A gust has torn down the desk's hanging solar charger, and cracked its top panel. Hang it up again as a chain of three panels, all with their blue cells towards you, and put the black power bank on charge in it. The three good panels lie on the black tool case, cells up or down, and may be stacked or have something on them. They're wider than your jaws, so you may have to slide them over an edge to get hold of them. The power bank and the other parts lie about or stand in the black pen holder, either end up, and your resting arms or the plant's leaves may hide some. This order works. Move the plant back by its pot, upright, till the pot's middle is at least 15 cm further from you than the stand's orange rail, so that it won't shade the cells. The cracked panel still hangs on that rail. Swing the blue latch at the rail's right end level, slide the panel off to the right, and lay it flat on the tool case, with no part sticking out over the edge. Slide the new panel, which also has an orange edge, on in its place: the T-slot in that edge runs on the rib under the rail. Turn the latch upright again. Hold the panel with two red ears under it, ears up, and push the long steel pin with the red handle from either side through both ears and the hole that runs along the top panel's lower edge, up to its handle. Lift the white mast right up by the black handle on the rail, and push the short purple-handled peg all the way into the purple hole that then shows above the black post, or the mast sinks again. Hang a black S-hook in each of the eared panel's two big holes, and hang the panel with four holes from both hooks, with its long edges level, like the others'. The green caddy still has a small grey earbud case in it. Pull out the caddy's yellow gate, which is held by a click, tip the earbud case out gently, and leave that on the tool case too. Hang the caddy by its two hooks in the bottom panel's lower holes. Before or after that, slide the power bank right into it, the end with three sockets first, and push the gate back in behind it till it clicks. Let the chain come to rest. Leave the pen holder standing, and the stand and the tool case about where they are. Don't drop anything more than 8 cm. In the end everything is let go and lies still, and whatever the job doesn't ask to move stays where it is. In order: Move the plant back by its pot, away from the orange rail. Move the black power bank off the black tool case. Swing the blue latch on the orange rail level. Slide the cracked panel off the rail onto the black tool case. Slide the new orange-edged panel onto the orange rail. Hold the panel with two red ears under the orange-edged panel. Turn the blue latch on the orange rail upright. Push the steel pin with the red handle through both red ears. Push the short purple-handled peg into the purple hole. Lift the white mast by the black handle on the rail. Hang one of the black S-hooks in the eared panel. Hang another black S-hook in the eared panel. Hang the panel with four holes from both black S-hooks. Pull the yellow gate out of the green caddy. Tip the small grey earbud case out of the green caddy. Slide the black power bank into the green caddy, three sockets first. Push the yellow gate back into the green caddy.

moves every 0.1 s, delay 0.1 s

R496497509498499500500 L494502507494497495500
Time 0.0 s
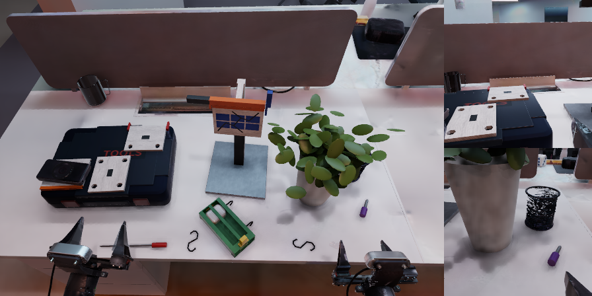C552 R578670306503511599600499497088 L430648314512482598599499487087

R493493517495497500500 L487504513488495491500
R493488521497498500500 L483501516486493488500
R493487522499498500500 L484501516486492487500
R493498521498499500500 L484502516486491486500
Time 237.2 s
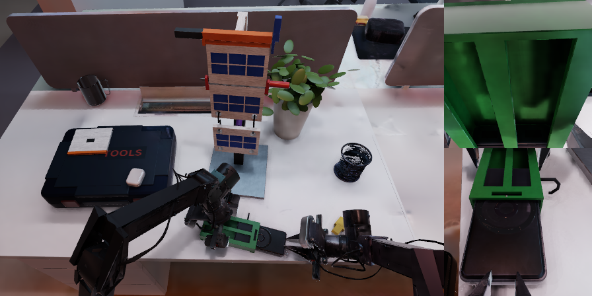C552 R539697316412542524527500596015 L500698326526596491527502596078

R480497505
R477500507
R476503509
R476505510500503500500
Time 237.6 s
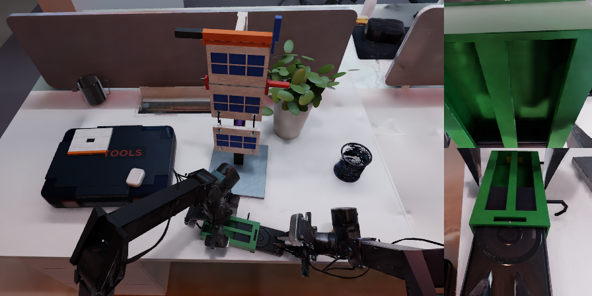C552 R530696318411539522524500597015 L500698326526596491527502596078

R479505509500503501500
R484507508500503500500
R492507506500504498500
R494508506499504496500
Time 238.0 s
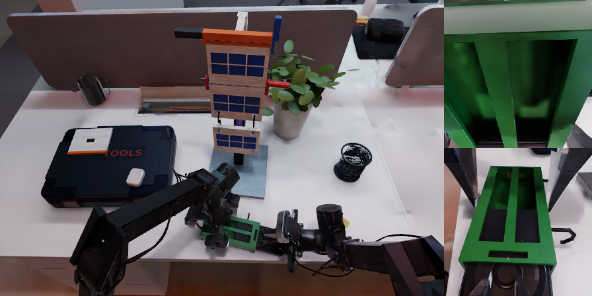C552 R523695320409535522523499597015 L500698326526596491527502596078

R494509506499504496500
R493510506499504496500
R495510505499504496500
R494510505499504495500 L502501499
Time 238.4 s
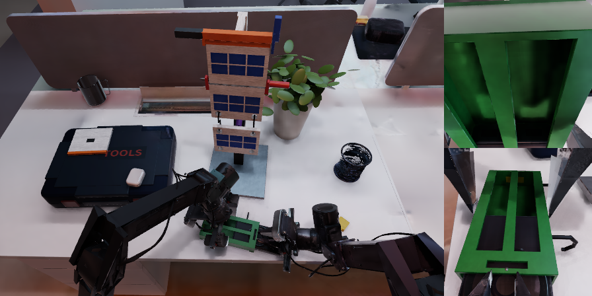C552 R521695321409534522524500597015 L500698327526596491526502597078

R492510504499504495500 L503501498
R491511504499504495500 L504500497
R490511504499503495500 L506500496
R493511503499503495500 L508499495
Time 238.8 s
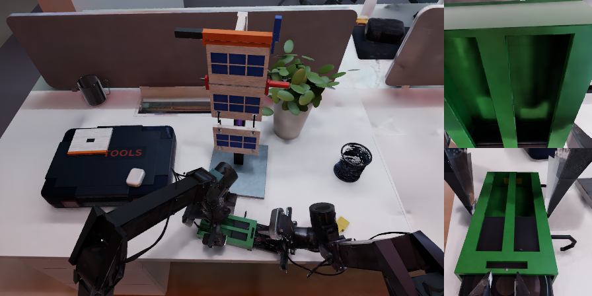C552 R519695322409534523525500597015 L498698328523597492525501597078

R495511501499503495500 L510499494498501497490
R496511500499503495500 L512499493498502496490
R496511500499503495500 L512499493498502496490
R497511500499503495500 L512499493498502496490
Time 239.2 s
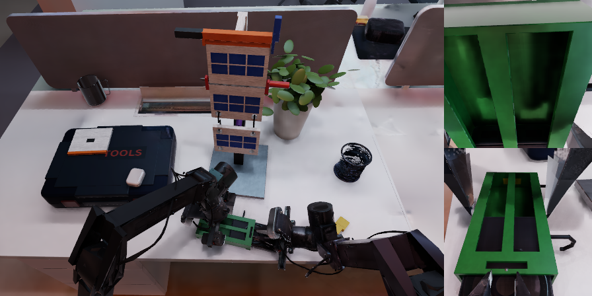C552 R518695322409534523525500597015 L497698328522597493525501597078

R497511500499502495500 L512499493498502496490
R497511500499502495500 L512499493498502496490
R497511500498502495500 L512499493498502496490
R500505499498503495500 L512499493498502495490
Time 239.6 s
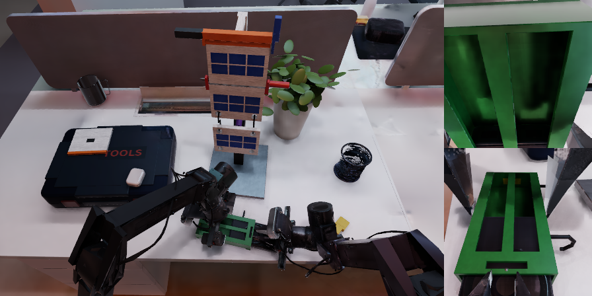C552 R518695322409534523525500597015 L497698328522597493525501597078

R502499499499503496500 L512499493498502495490
R513496497499502496500 L513499493498502495490
R522492495500501497500 L512499494498502496490
R530493493500500497500 L506499496499501498490
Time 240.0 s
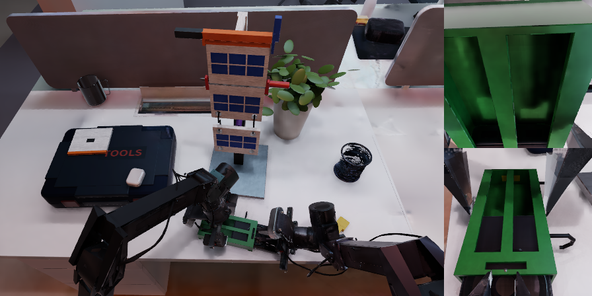C552 R521694321411538524527501596015 L500698326525596491526502596078

R535496491500500497500 L497500502
R536499489500500497500 L494500506
R521499493 L494500505
R517502494501498498500 L495500503
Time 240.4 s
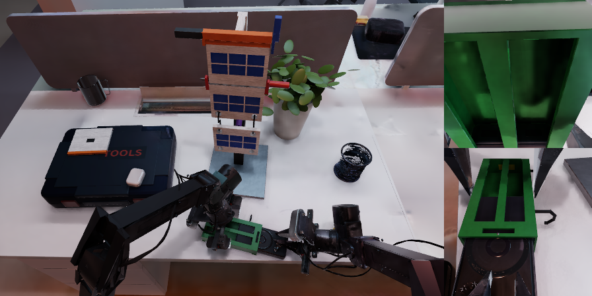C552 R534693318412541525528502596015 L502698325527596490527503596078

R519502495 L497500502
R522503495500500498500 L498500501
R517503494 L498500501
R511503495 L498500501
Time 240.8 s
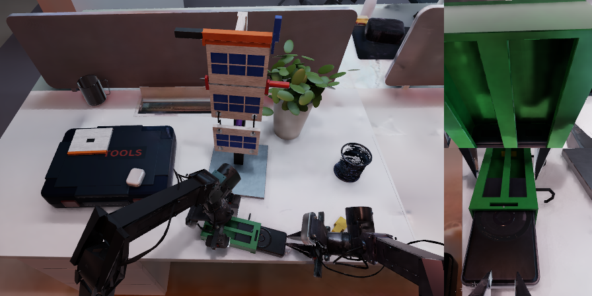C552 R541693316413543525528501596015 L501698326526596491527502596078

R507505497 L498500500
R504507498
R503507499
R503507499
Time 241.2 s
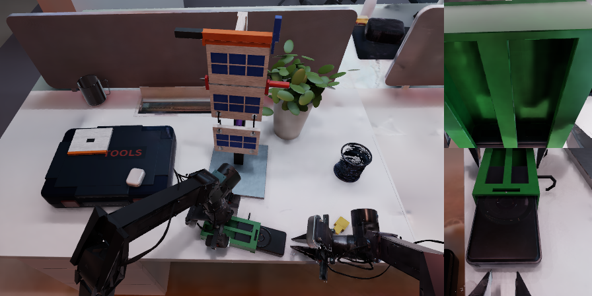C552 R543695315413543524527501596015 L501698326526596491527502596078

R503507499
R503507499
R502505500
R501503500
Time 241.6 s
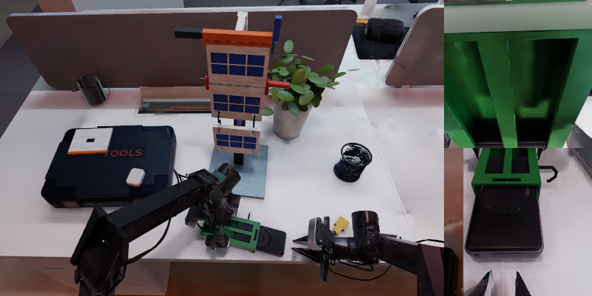C552 R545698315413543524527501596015 L501698326525596491526502596078

hold
hold
hold
R497502500
R495503500500500499500
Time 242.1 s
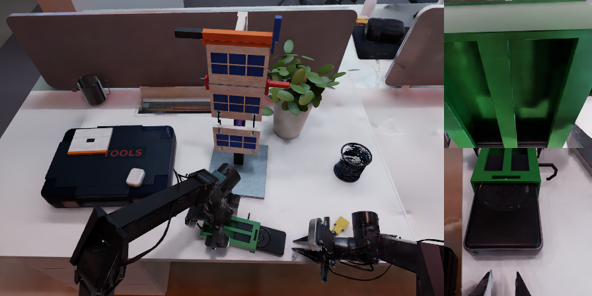C552 R545699315413543524527500596015 L501698326525596492526502596078

R494503500
R495504501500501498500
R495505502500502497500
R496505503500502497500
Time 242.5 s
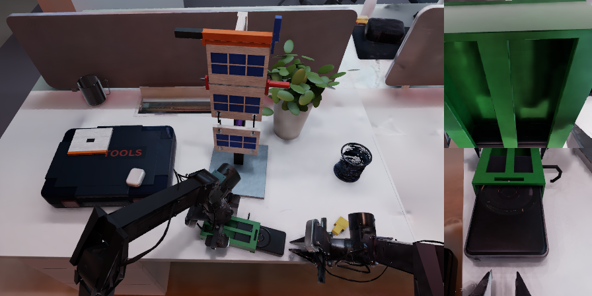C552 R542699314413543524527500596015 L501698326525596492526502596078

R495503503
R495502504
R496501503
R496500503
